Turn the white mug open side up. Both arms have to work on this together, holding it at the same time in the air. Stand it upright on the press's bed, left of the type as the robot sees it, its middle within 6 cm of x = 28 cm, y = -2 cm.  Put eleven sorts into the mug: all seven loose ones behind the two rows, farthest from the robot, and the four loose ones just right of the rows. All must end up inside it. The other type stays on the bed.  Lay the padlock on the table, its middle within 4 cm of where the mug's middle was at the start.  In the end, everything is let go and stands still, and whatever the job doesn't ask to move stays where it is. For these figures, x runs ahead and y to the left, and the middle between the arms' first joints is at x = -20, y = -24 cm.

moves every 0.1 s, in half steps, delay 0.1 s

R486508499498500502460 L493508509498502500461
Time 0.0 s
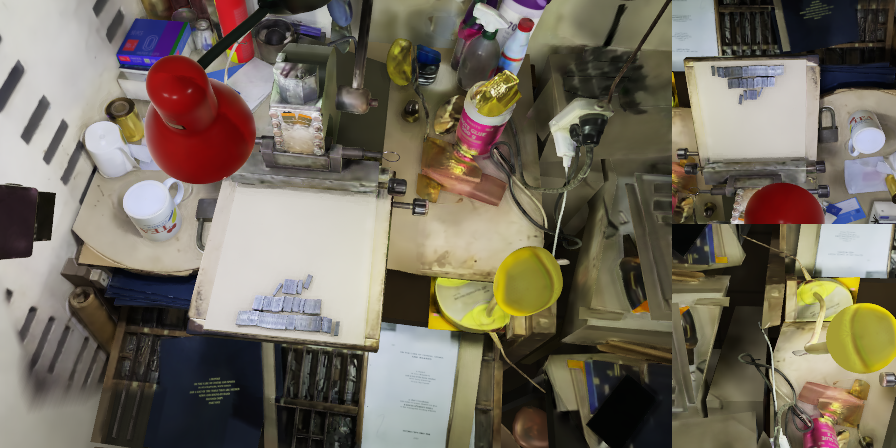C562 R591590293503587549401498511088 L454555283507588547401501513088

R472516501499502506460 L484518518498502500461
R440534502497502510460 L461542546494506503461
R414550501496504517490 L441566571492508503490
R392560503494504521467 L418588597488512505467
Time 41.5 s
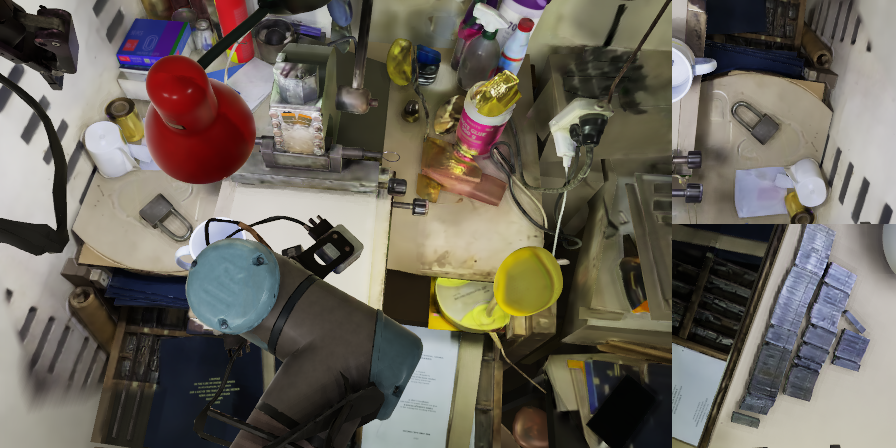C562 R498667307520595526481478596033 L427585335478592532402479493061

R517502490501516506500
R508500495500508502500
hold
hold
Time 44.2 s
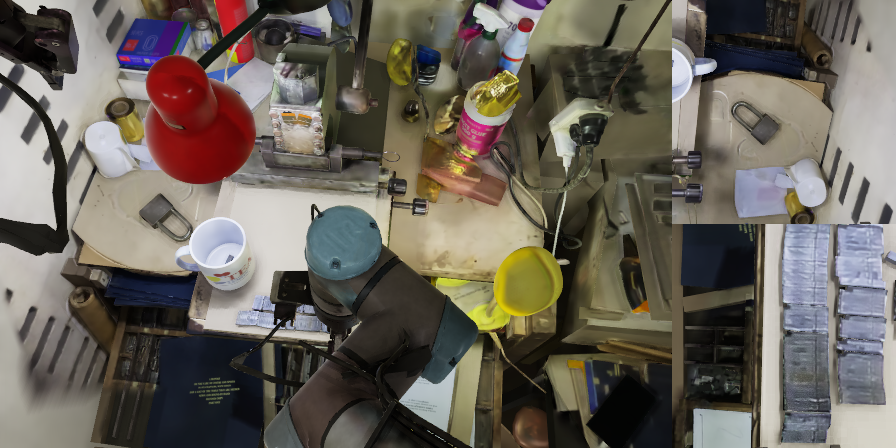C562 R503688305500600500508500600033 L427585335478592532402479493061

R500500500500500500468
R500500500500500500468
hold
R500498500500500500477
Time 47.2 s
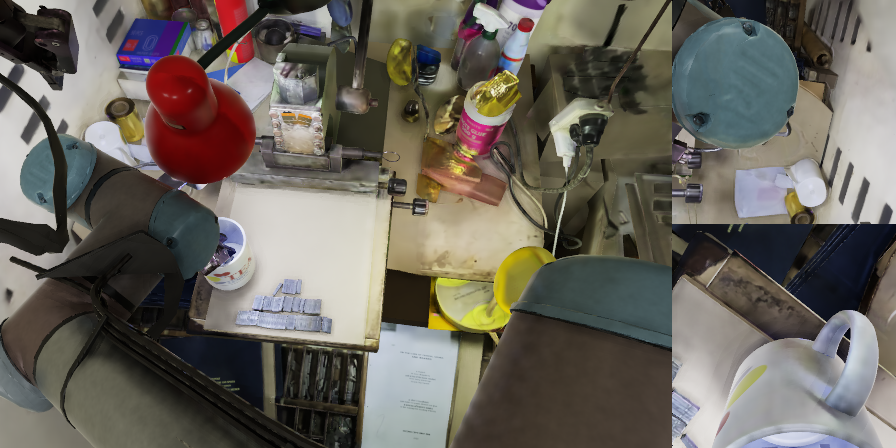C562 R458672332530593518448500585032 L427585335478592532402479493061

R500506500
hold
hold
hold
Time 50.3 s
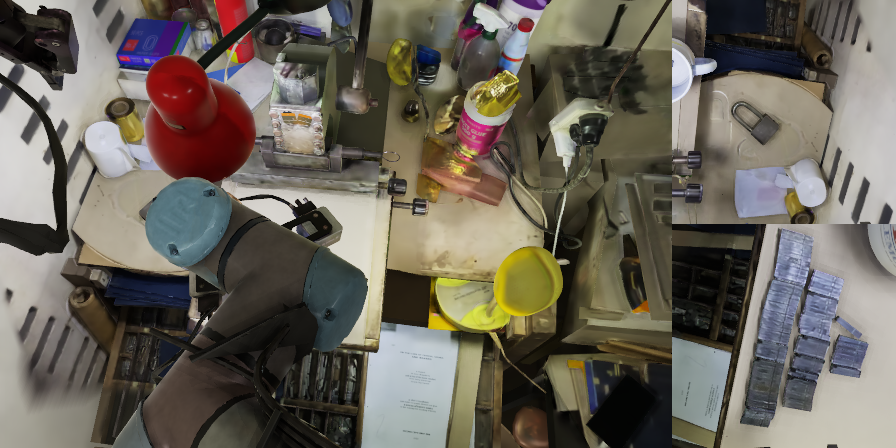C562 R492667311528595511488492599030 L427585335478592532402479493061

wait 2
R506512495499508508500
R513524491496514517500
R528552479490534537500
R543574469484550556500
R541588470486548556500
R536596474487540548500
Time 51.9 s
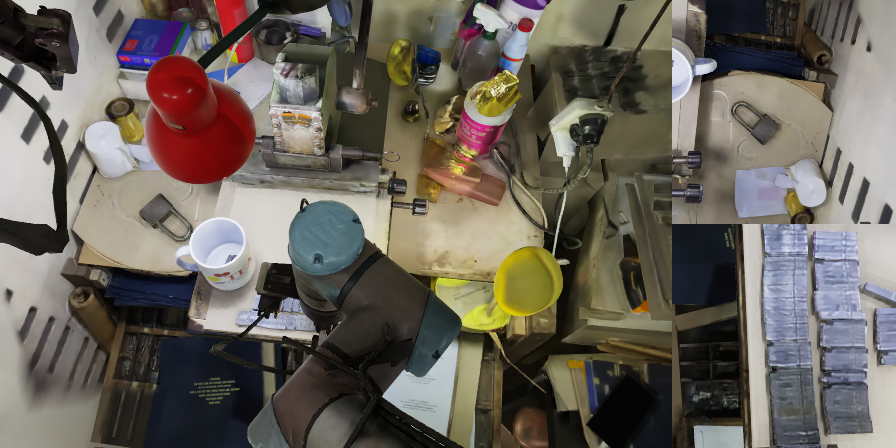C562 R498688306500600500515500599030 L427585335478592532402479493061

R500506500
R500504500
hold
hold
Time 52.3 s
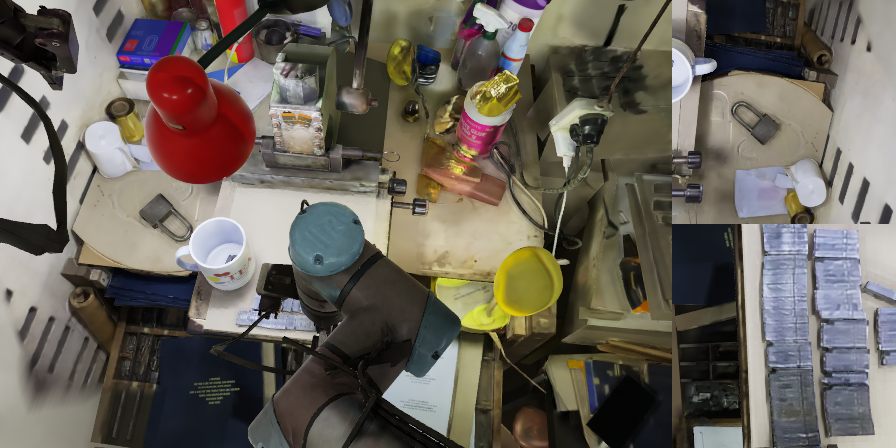C562 R498688306500600500515500599030 L427585335478592532402479493061

hold
hold
R500498500500500500470
R500498500500500500470
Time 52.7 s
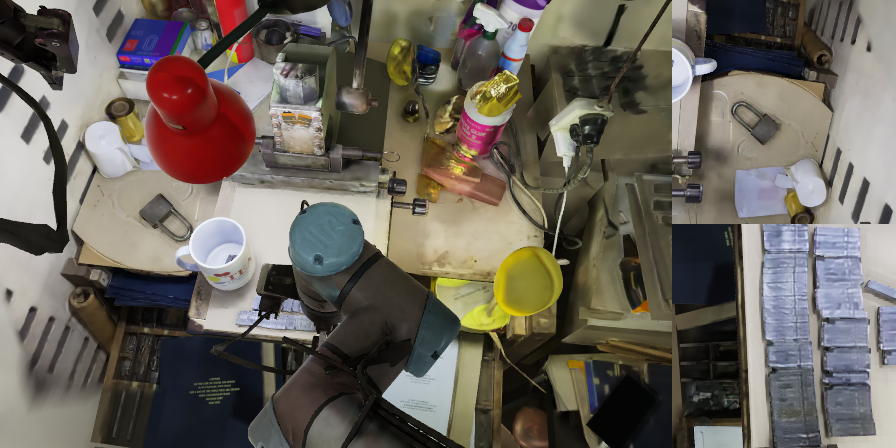C562 R498689306500600500515500599030 L427585335478592532402479493061

R500498500500500500470
hold
R500498500500500500476
R500498500500500500476
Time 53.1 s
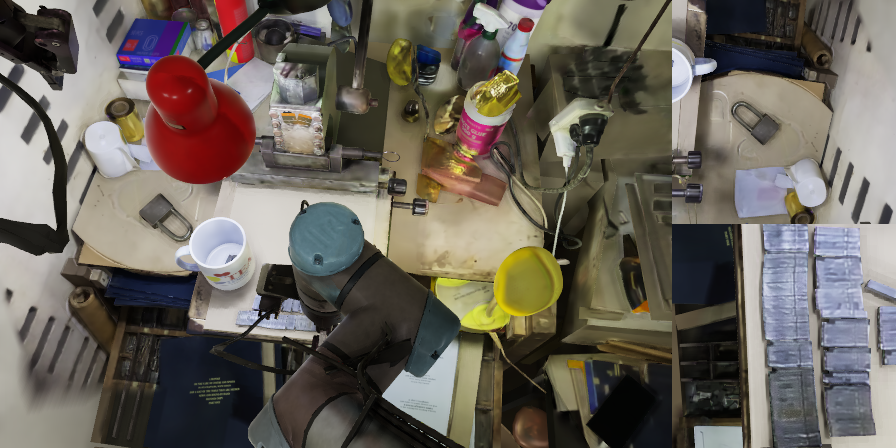C562 R498688306500600500515500599024 L427585335478592532402479493061

R500498500500500500476
hold
R500484502
R498470502
R487440526505482489490
R475412549508464481490
R445392572517442466490
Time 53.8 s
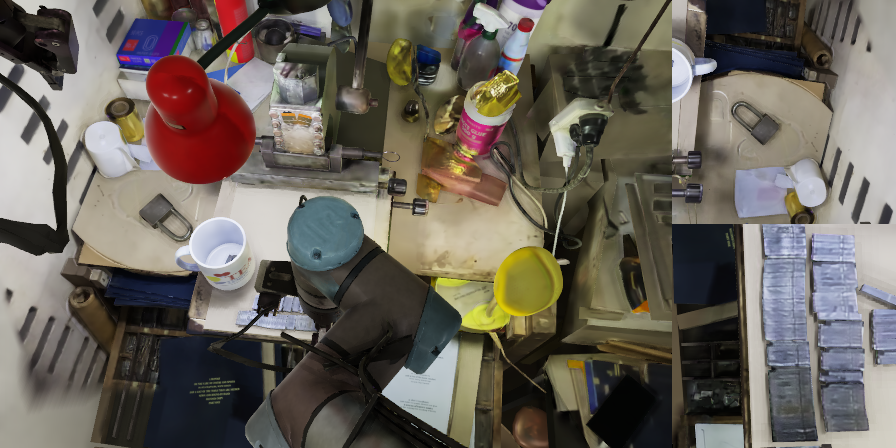C562 R497682309503600501509498600024 L427585335478592532402479493061

R418380585523426455490
R382382581529418449490
R353390572534414444490
R328408566525420449490
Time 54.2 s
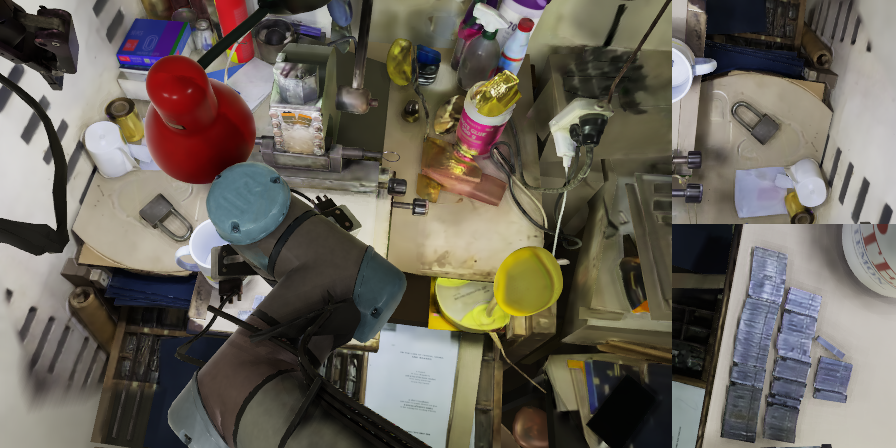C562 R487670317518597514481490598024 L427585335478592532402479493061

R312424564516430456490
R316446564500446466490
R326466562487460475490
R373502554484474484490
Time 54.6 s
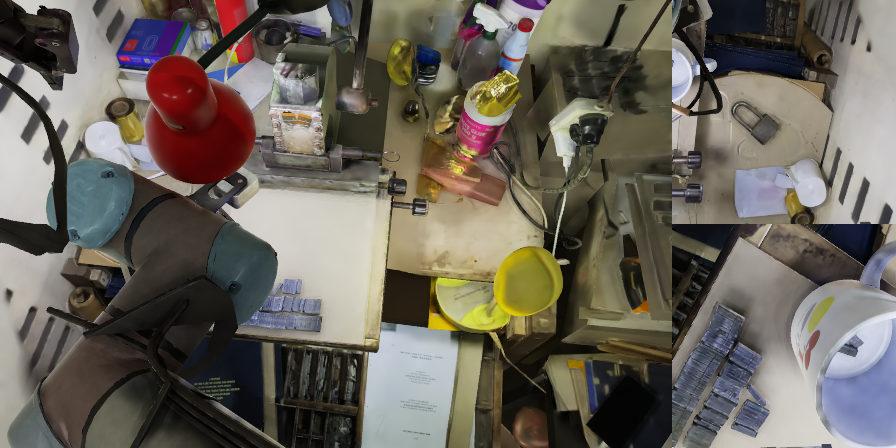C562 R465660325529592525453491588024 L427585335478592532402479493061

R418532543483484492490
R463562532485492495490
R495582527488498499490
R510580521492500501490
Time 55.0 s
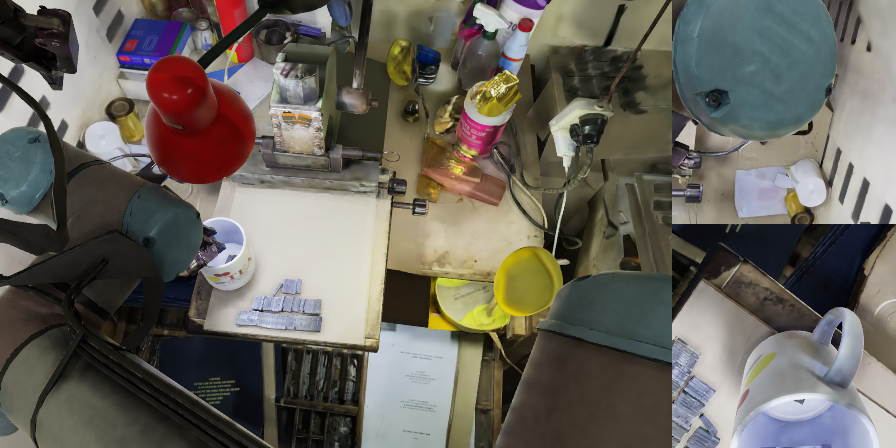C562 R456665331531593520448499585024 L427585335478592532402479493061

R514572517494500501490
R513552511496500500514
R511536505498500500507
R506522503498500500507
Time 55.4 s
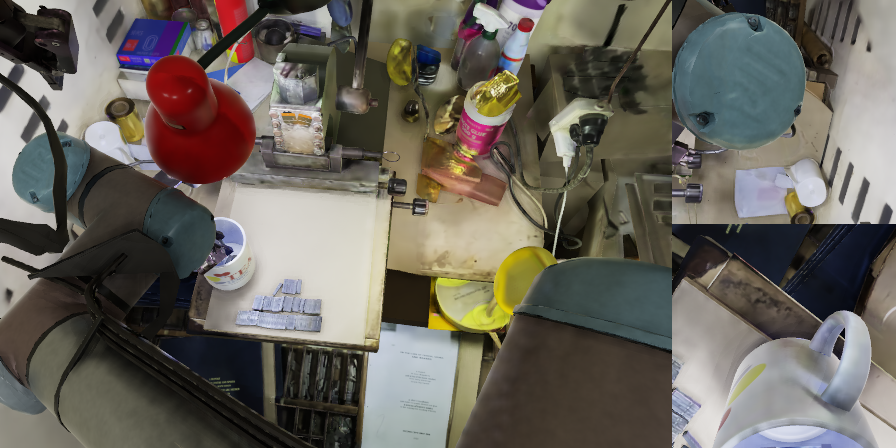C562 R457671332530593519448500585024 L427585335478592532402479493061

R504514502498500500507
R502510500498500500506
R502508500
R502506500
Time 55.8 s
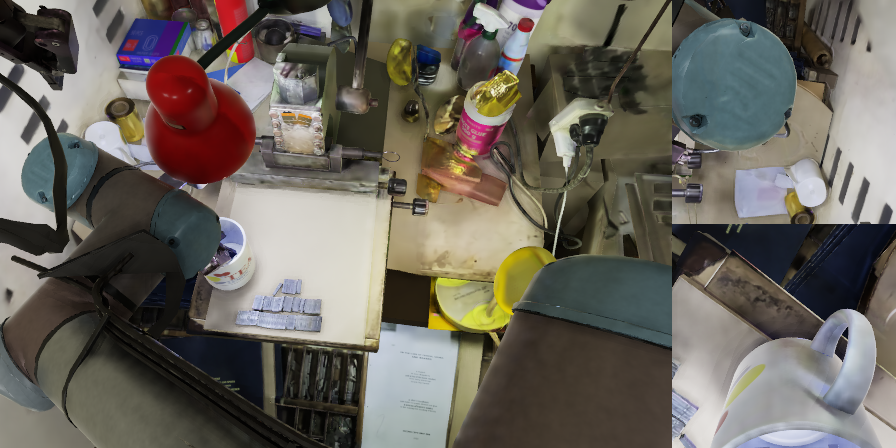C562 R458672332530594518448500585031 L427585335478592532402479493061

R500506500
hold
hold
hold
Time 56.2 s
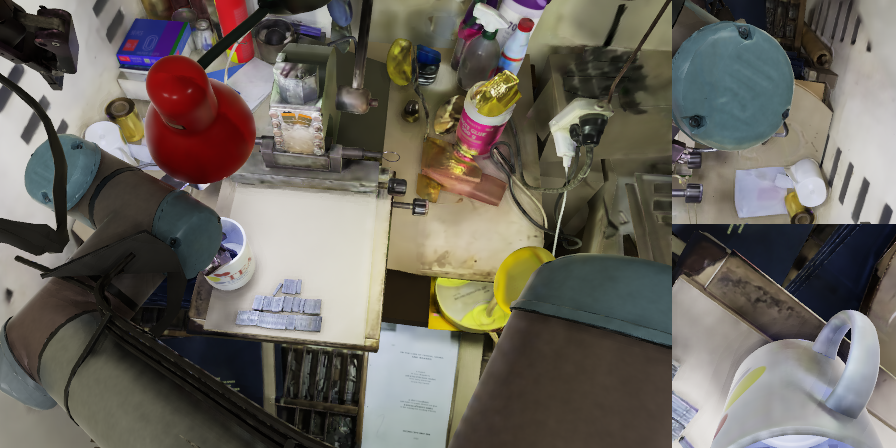C562 R458673332530594518448500585031 L427585335478592532402479493061

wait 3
R496482496502500498500
R489468495
R479434488504500498500
R468400481506500495500
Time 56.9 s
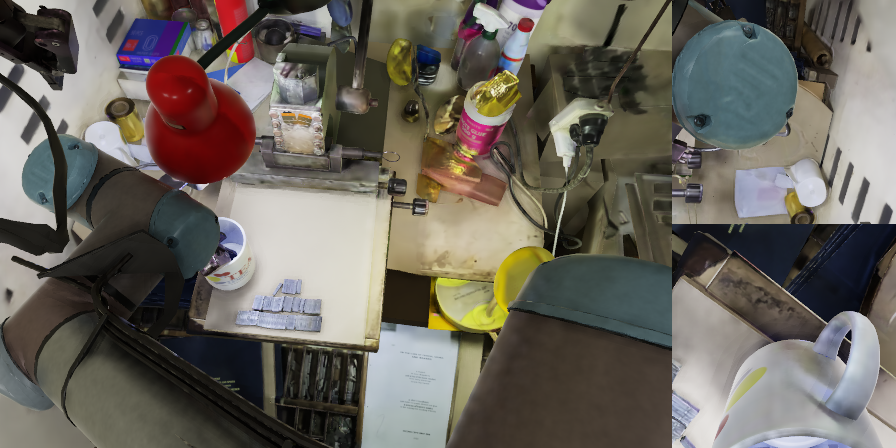C562 R457672332531593518448501585031 L427585335478592532402479493061

R513406470512492495500
R560424460517484492500
R606458457515466492518
R638490455511450491518
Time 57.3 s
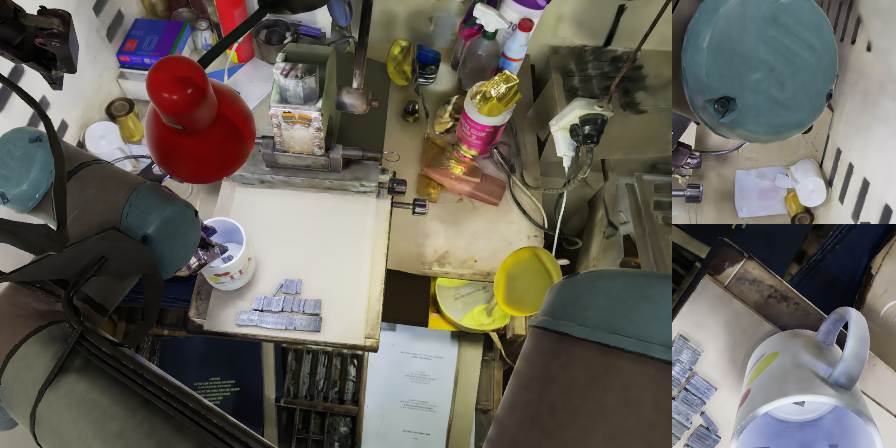C562 R460661328532592524444498583031 L427585335478592532402479493061

R639516463501432490518
R632532470491420487518
R604536479487426489509
R581532486485436490500
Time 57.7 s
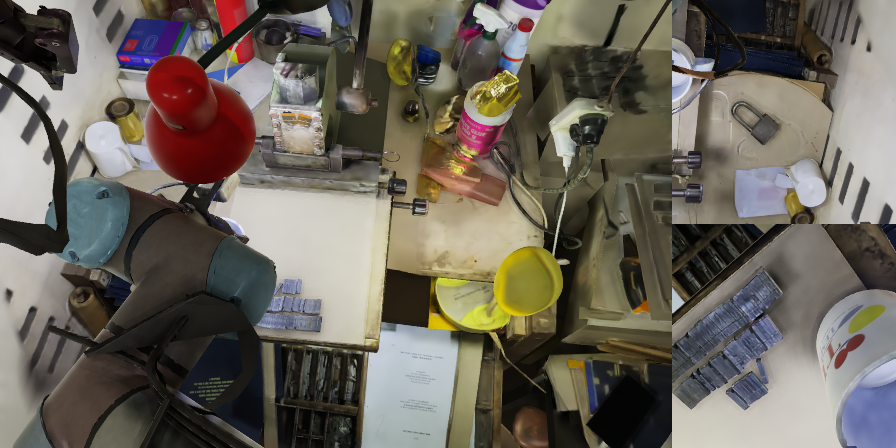C562 R477664324528590532421502561048 L427585335478592532402479493061

R551522491489456493500
R532512495492472497500
R516506496496486498500
R508502499498494500500
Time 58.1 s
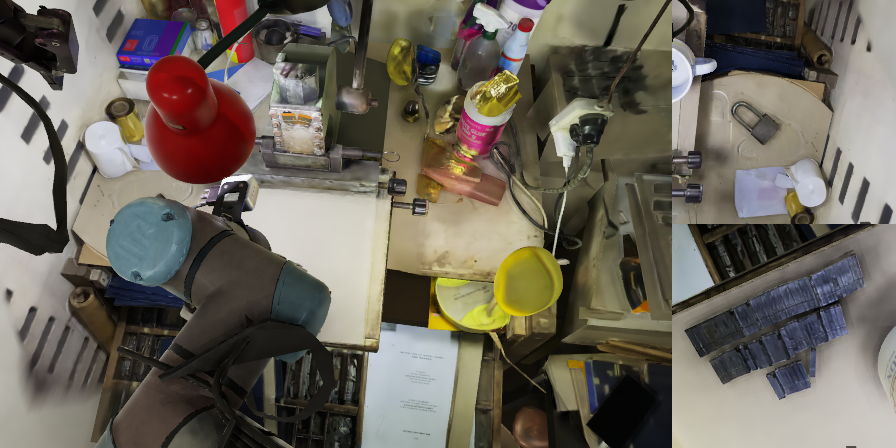C562 R481666323525591533413506549048 L427585335478592532402479493061

R504500500
hold
hold
hold
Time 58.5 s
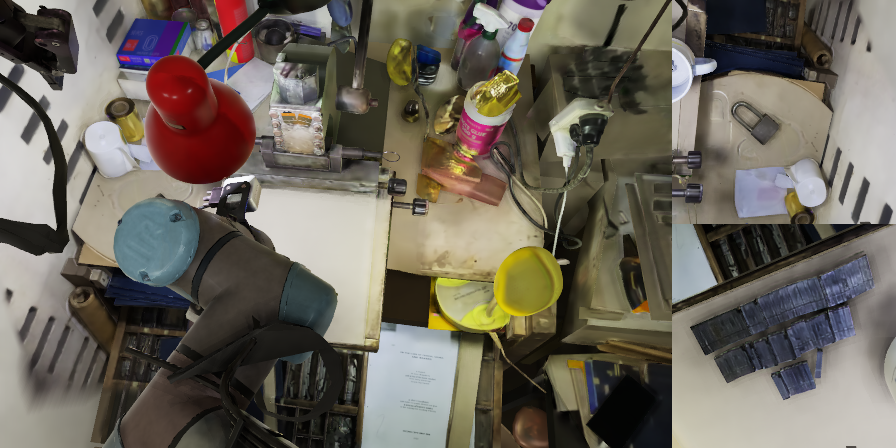C562 R482666323525591533413506548048 L427585335478592532402479493061

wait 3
R500512500498492500500
R500522500498484502500
R498554498493464507500
R498580498489446511500
R498598498488438515500
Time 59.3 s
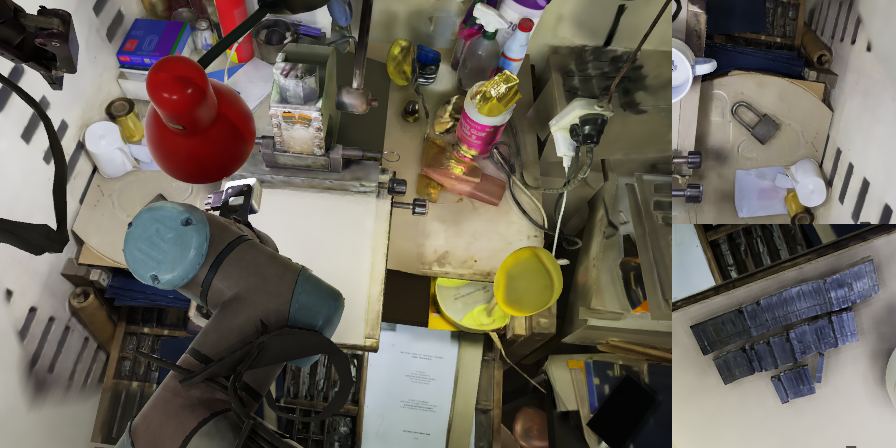C562 R482670323520592533409505540048 L427585335478592532402479493061

R498610498488434515500
R498596498491448511500
R500582498495464509500
R500562498496480504500
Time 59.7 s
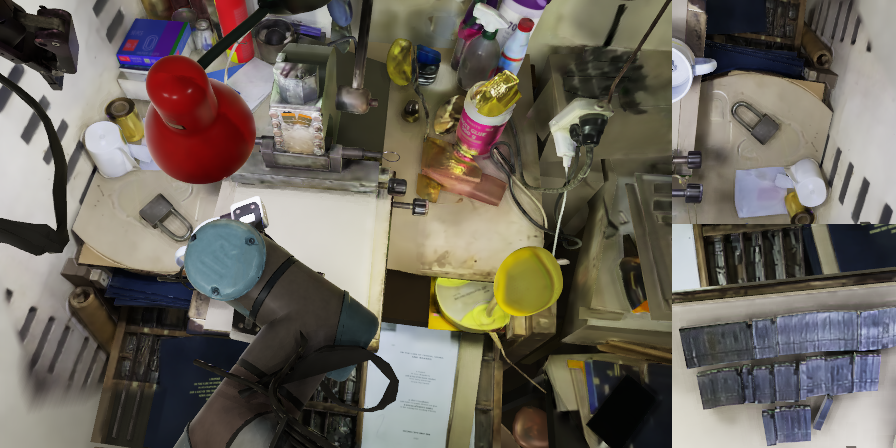C562 R481683323505595532401501515048 L427585335478592532402479493061

R500548498498490502500
R500532498
R502520500
R502512500
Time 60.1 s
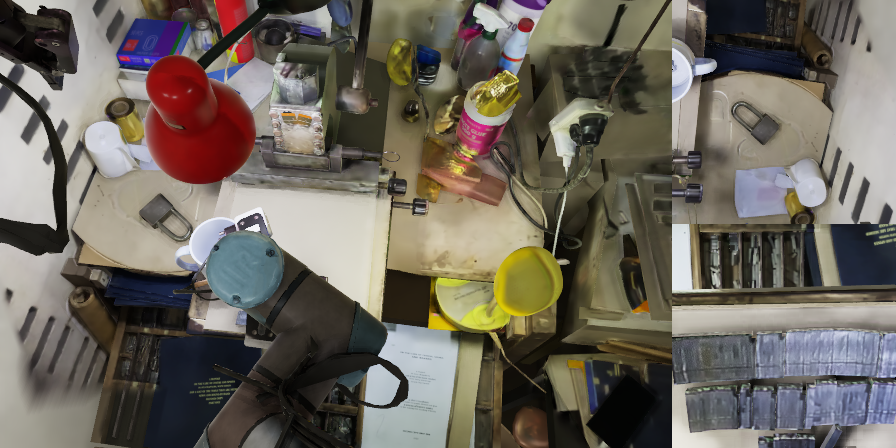C562 R481687323504595531401500513048 L427585335478592532402479493061

R502508500
R500506500
R500504500
R500504500
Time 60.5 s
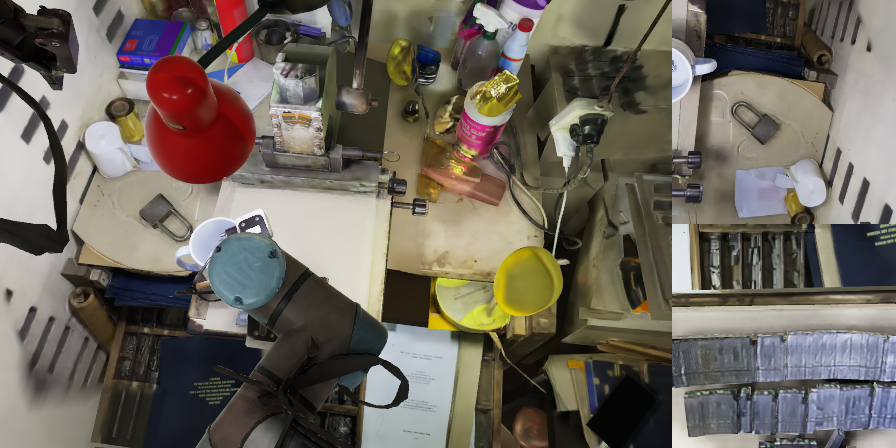C562 R481687323504595531401500512048 L427585335478592532402479493061

hold
hold
hold
R500498500500500500484
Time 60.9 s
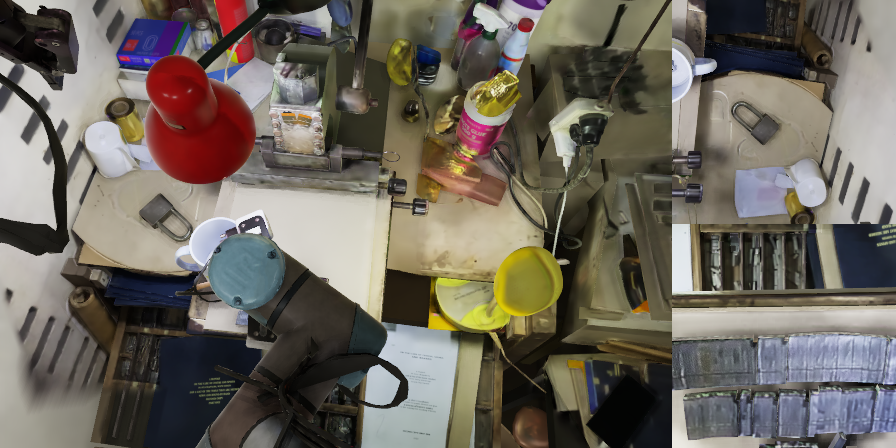C562 R481688323504595531401500512048 L427585335478592532402479493061

R500498500500500500484
R500498500500500500484
hold
R500498500500500500493
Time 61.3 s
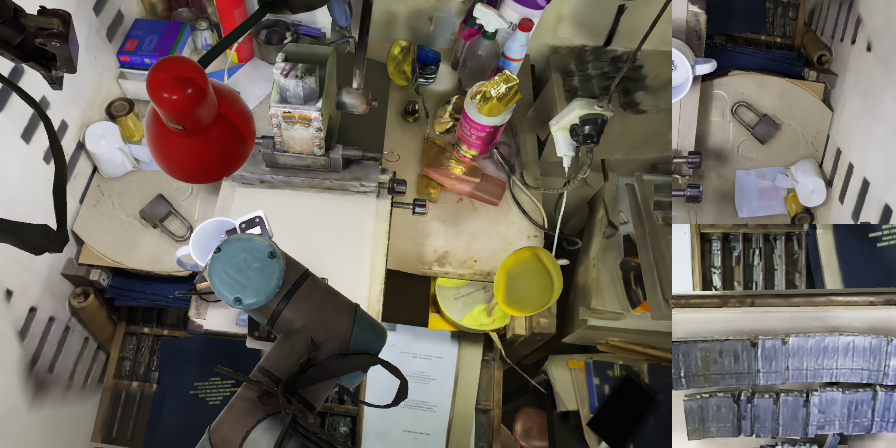C562 R481688323504595531401500512033 L427585335478592532402479493061

hold
hold
hold
R498486500
R498472500
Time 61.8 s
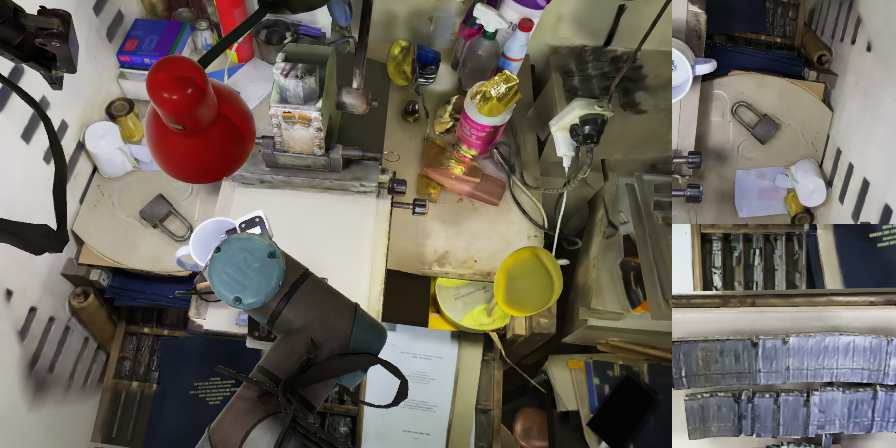C562 R481687323504595531401500512033 L427585335478592532402479493061

R492434501504500500500
R484400502508500499500
R468366503514500499500
R454342505520500496500
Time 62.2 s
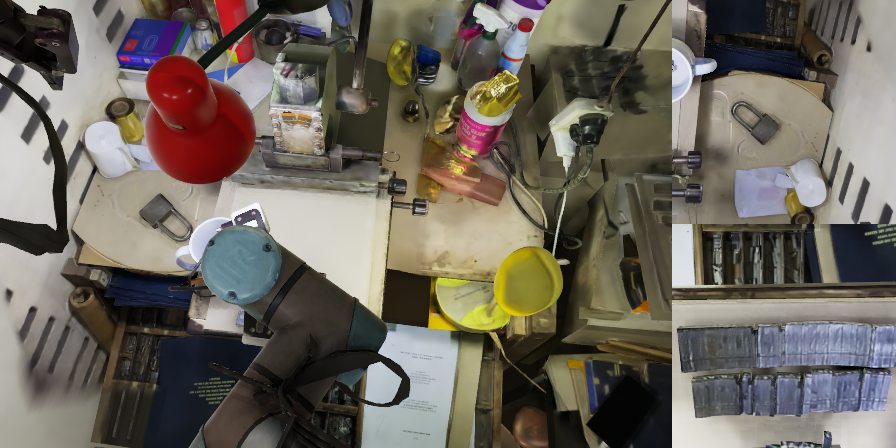C562 R480679323504594533401500512033 L427585335478592532402479493061

R425354514516500496500
R398374521512500497500
R378414529504500498500
R367448532498500500500
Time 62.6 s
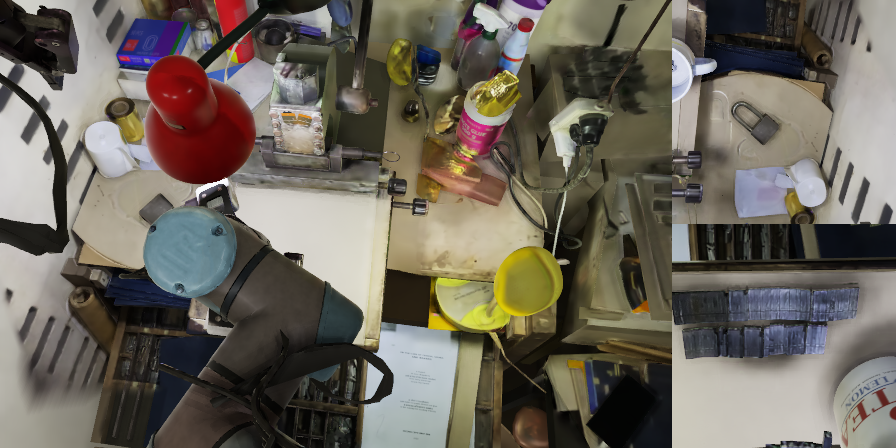C562 R469661325505592539401501512033 L427585335478592532402479493061

R387488532
R410512527
R442536524496500500500
R466552522
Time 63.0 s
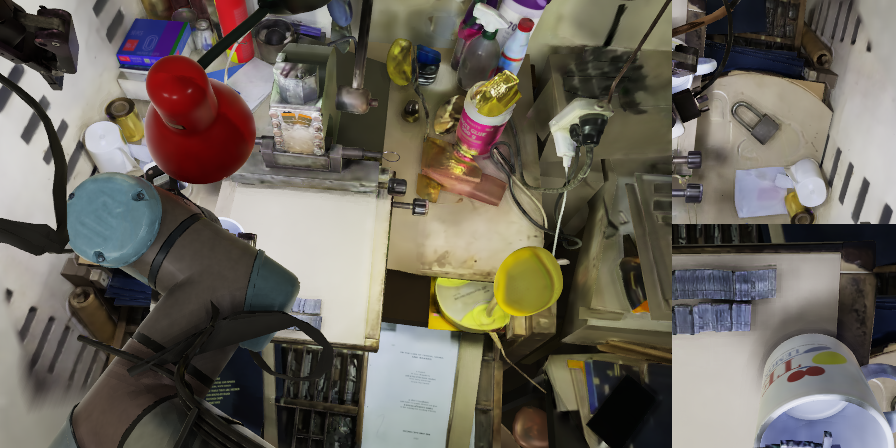C562 R458660329505593537401501512033 L427585335478592532402479493061

R484564520496500500500
R494572521
R498566518
R502560516496500500500
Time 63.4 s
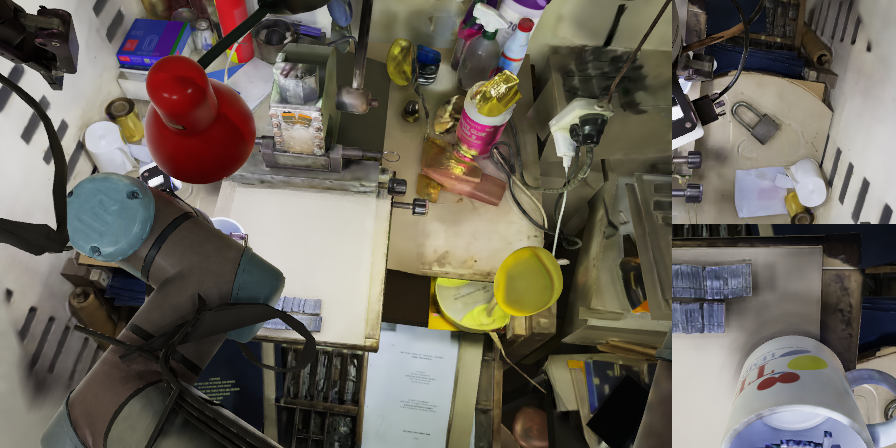C562 R456667331505593536401500512033 L427585335478592532402479493061

R503546512496500500505
R503532508498500500505
R502520504498500500505
R502514502500500500505
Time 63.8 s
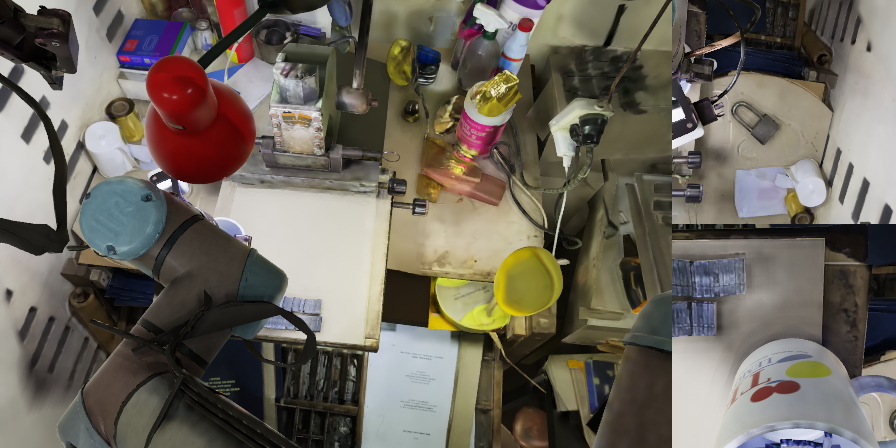C562 R456671332504593535401500512035 L427585335478592532402479493061

R502510500
R502508500
R500506500
R500504500
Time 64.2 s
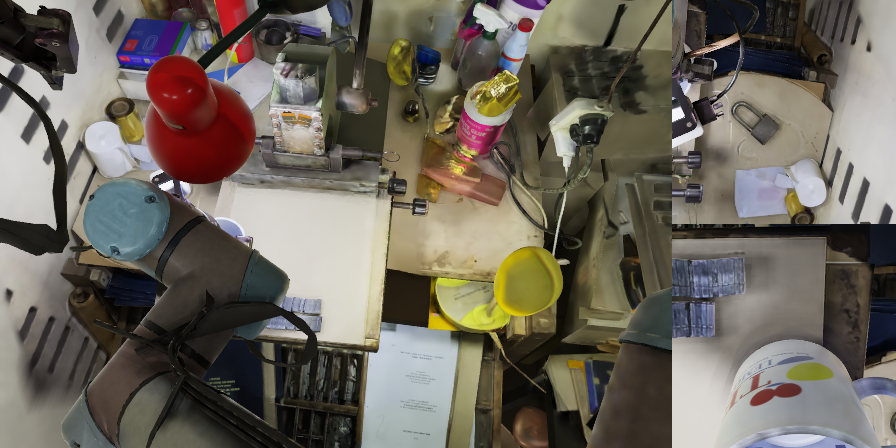C562 R456672333504593535401500512038 L427585335478592532402479493061

hold
hold
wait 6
R499484494500500500492
R499470490500500500492
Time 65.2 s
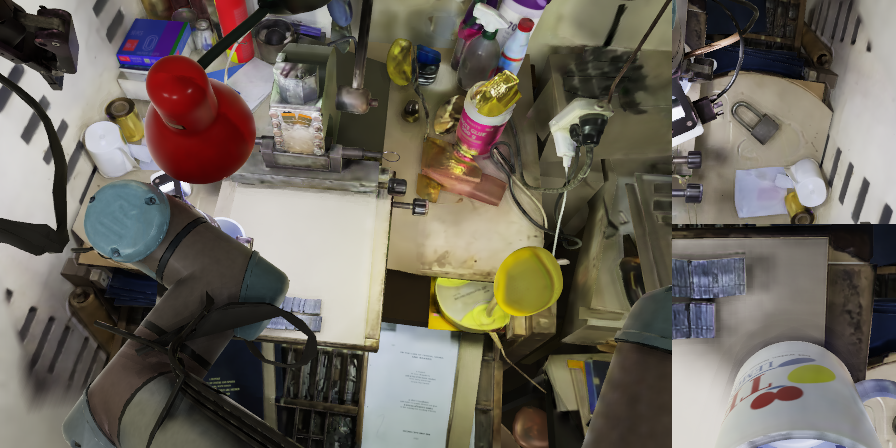C562 R456673332505593535401500512038 L427585335478592532402479493061

R502438478500500500492
R505408469
R555418466504500500500
R605436467508500499500
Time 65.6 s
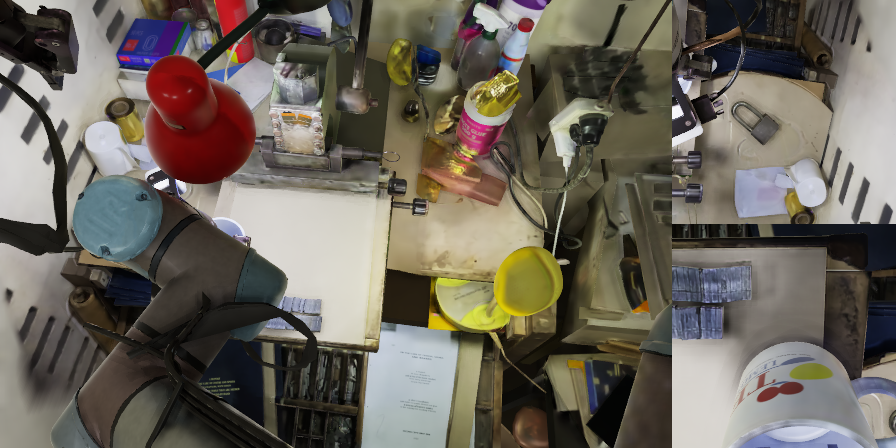C562 R458664329505593536401500512030 L427585335478592532402479493061

R651462468504500500530
R682480471496500500530
R678490475488500503530
R664494477480500504530
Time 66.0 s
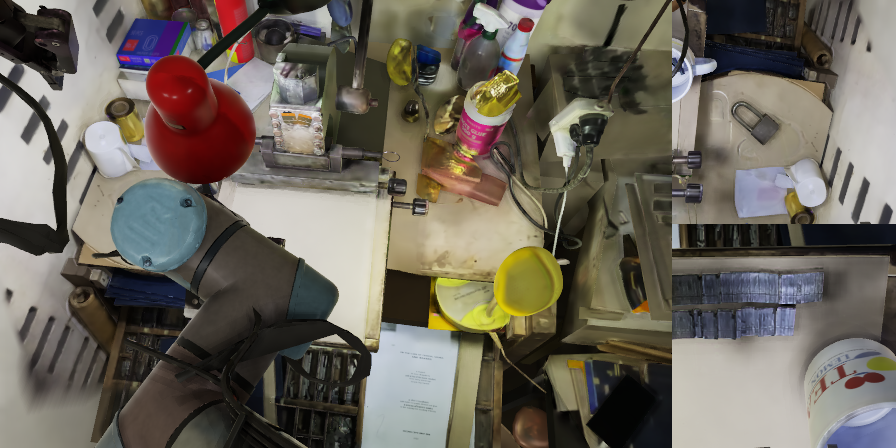C562 R477660326505594535401501512047 L427585335478592532402479493061

R629496481480500504521
R599496486482500504506
R563498489486500501500
R540498494492500501500
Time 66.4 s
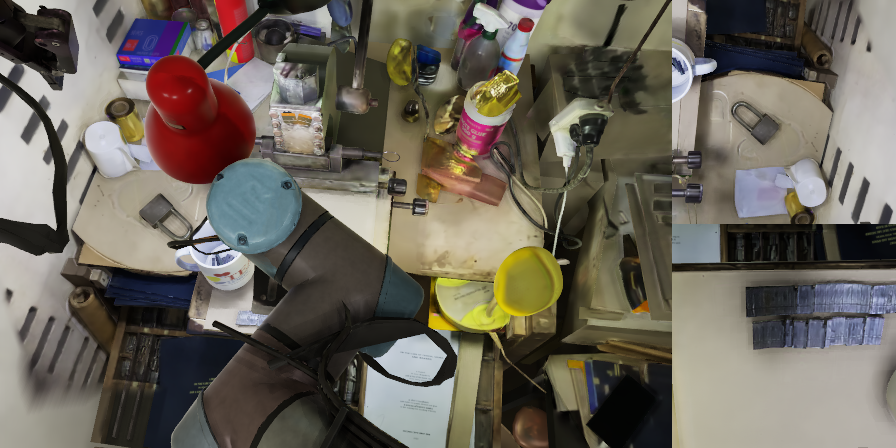C562 R490660324504596528401500512060 L427585335478592532402479493061

R522498496
R512500497
R506500499
hold
